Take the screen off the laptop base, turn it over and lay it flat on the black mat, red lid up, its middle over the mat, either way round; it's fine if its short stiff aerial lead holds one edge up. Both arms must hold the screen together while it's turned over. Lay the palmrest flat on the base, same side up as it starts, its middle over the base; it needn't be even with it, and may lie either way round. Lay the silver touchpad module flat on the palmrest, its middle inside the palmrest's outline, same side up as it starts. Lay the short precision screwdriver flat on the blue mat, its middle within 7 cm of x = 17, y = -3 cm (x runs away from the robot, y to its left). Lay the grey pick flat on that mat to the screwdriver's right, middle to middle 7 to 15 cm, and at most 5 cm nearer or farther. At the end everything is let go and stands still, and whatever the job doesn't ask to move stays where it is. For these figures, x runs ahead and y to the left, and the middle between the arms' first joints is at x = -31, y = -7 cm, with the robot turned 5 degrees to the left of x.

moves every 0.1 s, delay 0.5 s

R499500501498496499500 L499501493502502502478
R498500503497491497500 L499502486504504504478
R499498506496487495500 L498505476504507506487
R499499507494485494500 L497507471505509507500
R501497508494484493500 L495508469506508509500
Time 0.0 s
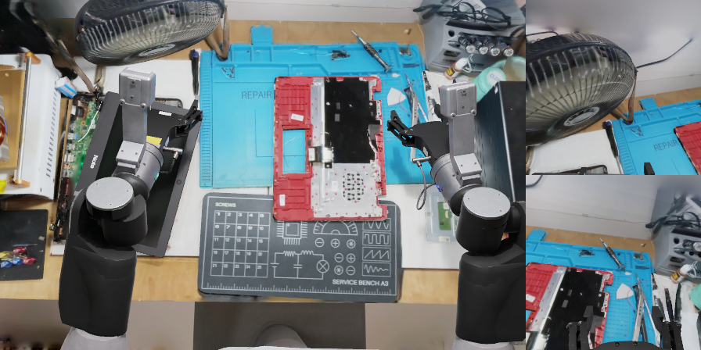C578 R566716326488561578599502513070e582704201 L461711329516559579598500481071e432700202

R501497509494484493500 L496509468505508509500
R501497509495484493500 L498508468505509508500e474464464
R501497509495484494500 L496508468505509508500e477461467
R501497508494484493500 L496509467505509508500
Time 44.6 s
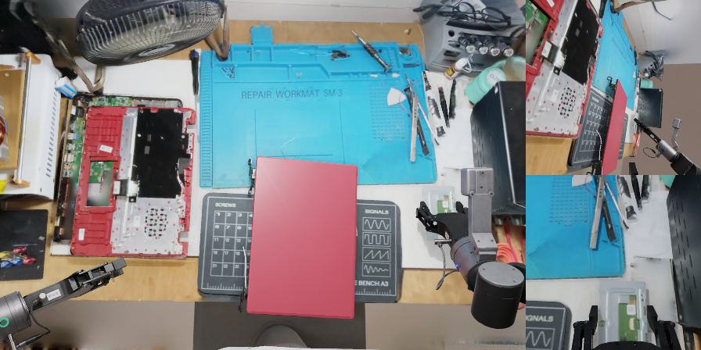C578 R583741288502581558600500498059e637638217 L442711259581542541538409519033e391616185

R488495505500495500490
R476489510500491500490
R467486514500488501490
R466487513500488501490
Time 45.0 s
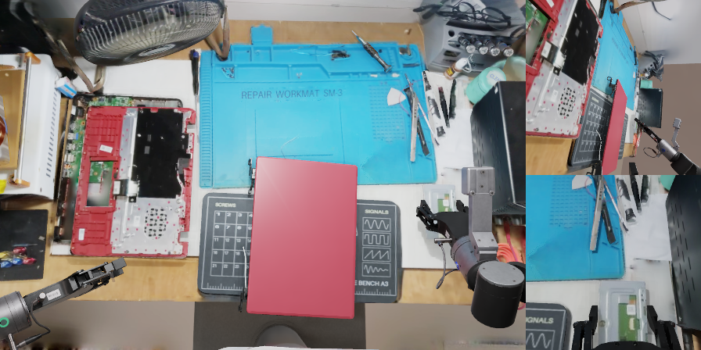C578 R583741288502581559600500498059e637638218 L442711259581542541538409519033e391616185

R467487513500489500490
R465490510500488500490
R463492508501487501490
R463494506500488501490
R478496504500493500490
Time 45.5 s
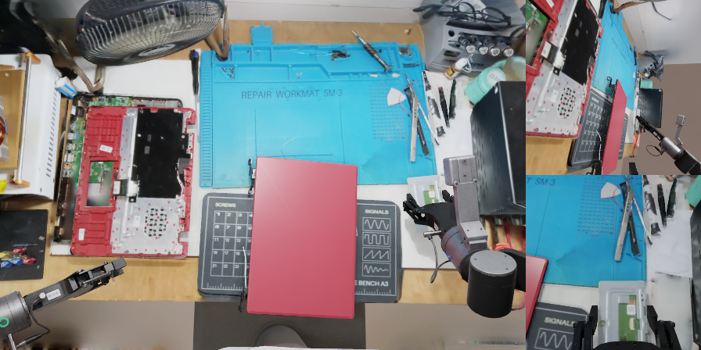C578 R572736293493581558599500512059e636639222 L442711259581542541538409519033e391616185

R476496504500492500490e495508512
R469497503500489500490e492509516
R462497503500488501490
R476499501499492500490
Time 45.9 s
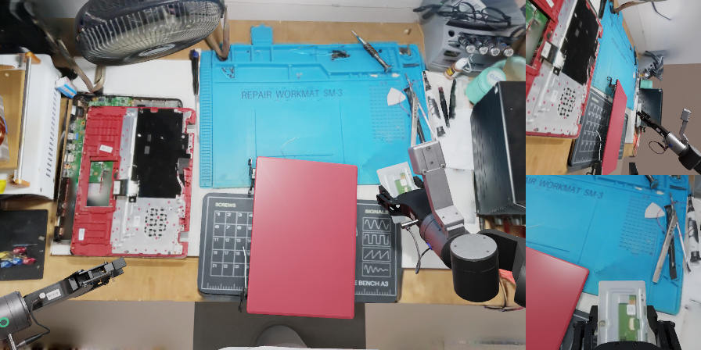C578 R558733297483581556596500529059e634640230 L442711259581542541538409519033e391616185

R475498503500493500490
R469498503500491500490
R462497503500488500490
R476498502500493500490
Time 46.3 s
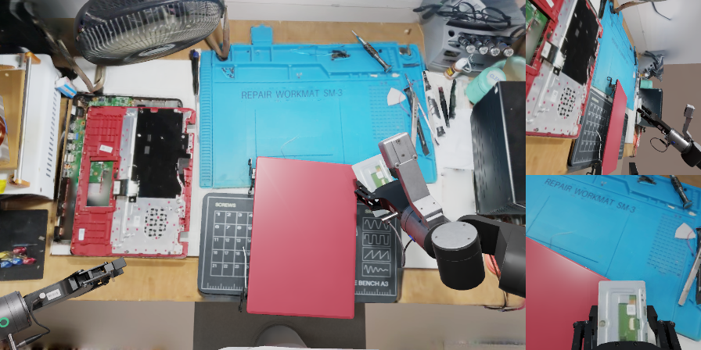C578 R547731299476581554591500541059e631642237 L442711259581542541538409519033e391616185

R475499501500494500490e488509514
R469501500499493500490e484513518
R462502498499492500490
R475503498500495500490
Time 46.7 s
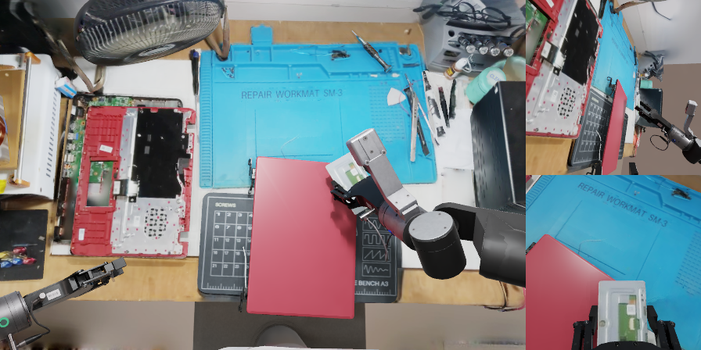C578 R535730300469581550585500552059e626644246 L442711259581542541538409519033e391616185

R475502498500495500490
R469503498499494500490
R461502497499492500490
R475502497500495500490
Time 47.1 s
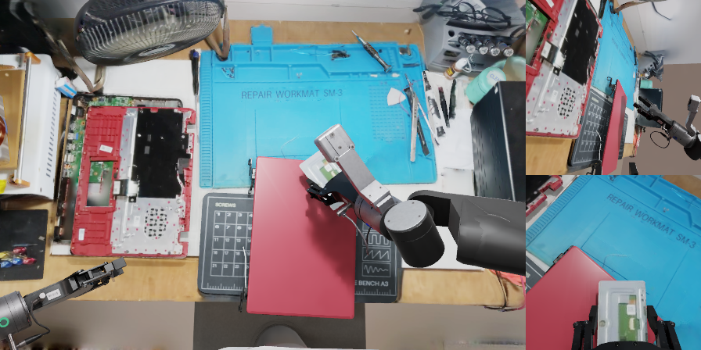C578 R524729301465581547580500560059e621646253 L442711259581542541538409519033e391616185

R475502497500495500490e484511509
R469504498499493500490e479513511
R462503497499492501490
R475502498499495500490
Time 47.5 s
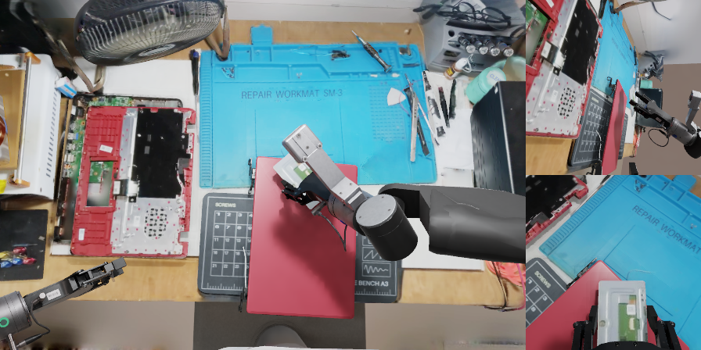C578 R512730302461581544575500566059e613649260 L442711259581542541538409519033e391616185

R475502497500495500490
R468502498500494500490
R462502497499492500490
R475502497499495500490
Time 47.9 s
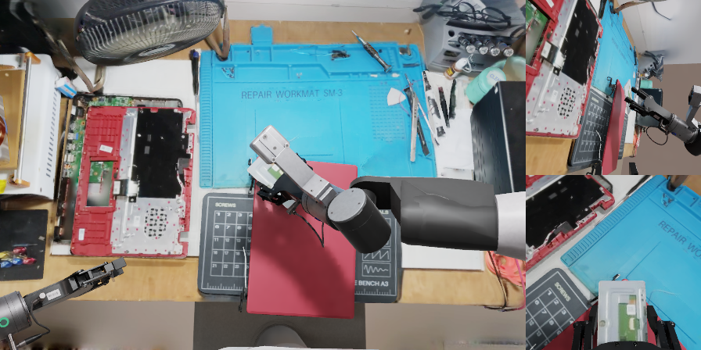C578 R500730302457581541569500572059e605652266 L442711259581542541538409519033e391616185

R476501499500495500490e481510504
R468502499500494500490e475511505
R461503496499493500490
R475502496499495500490
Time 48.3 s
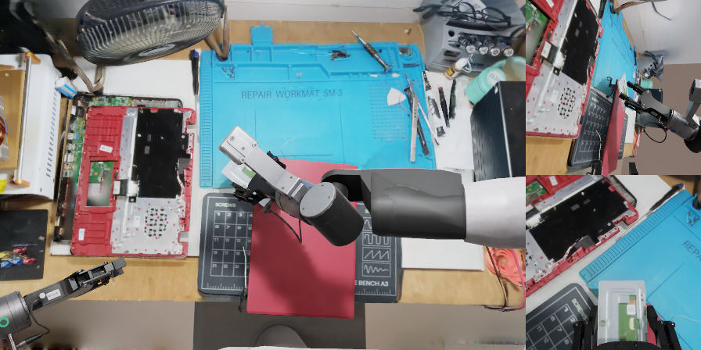C578 R488731301454581537563500578059e596654270 L442711259581542541538409519033e391616185

R476502498500495500490
R469504499500494500490
R462504497500493500490
R477503498500496499490e480508500
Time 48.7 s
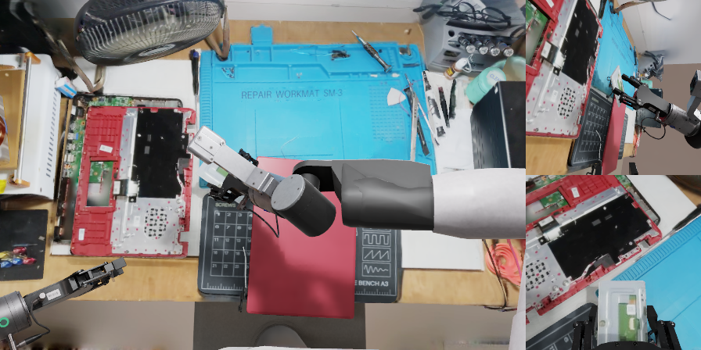C578 R476731302451581533556500583059e587656273 L442711259581542541538409519033e391616185

R481506499500497499490e482510498
R478510498499498500490
R477510496499497500490
R481508496
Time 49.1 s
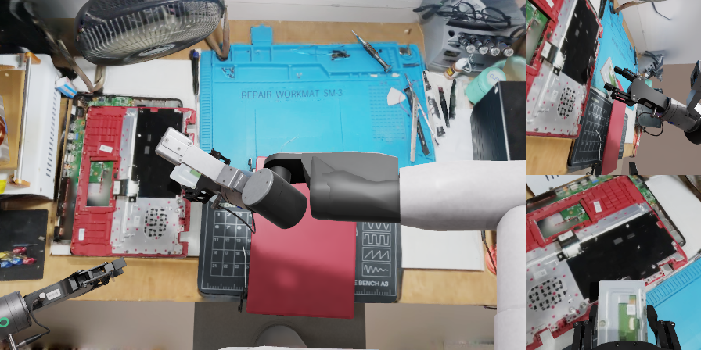C578 R464732302448580529550500587059e577658276 L442711259581542541538409519033e391616185

R488506497
R491508497499498500490
R493510497
R495509498e495512495
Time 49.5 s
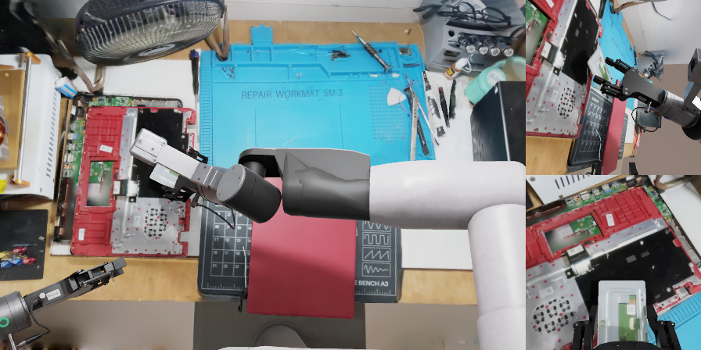C578 R456734302448581528546499589059e569660276 L442711259581542541538409519033e391616185

R495508497e496512494
R494508496
R496506496
R498506497
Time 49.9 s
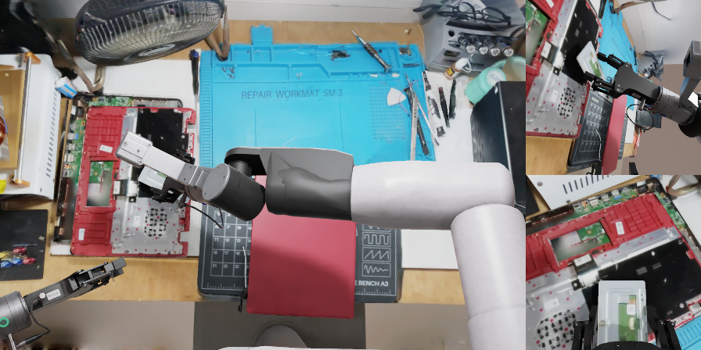C578 R452736302447581527545500589059e564661275 L442711259581542541538409519033e391616185

R499508498
R500506497
R500503497
R499502497
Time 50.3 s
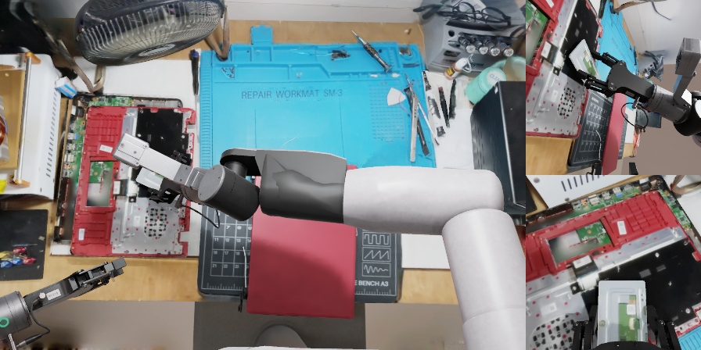C578 R450739302447581527545500590059e563664274 L442711259581542541538409519033e391616185

R499502497
R500502497
R500502498
R500502499
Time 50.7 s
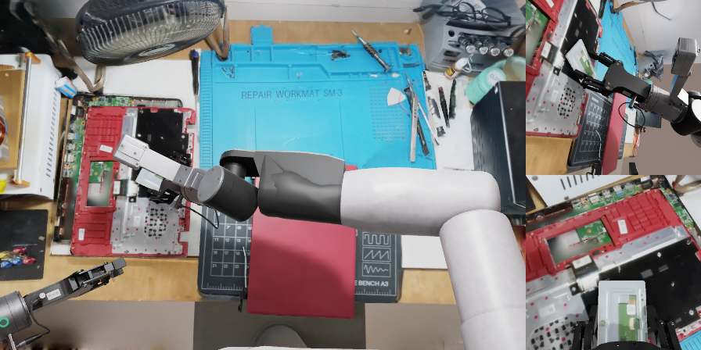C578 R450740302447581527545500589059e562664274 L442711259581542541538409519033e391616185

hold
hold
hold
R500500499500499500514
R500500500500499500513
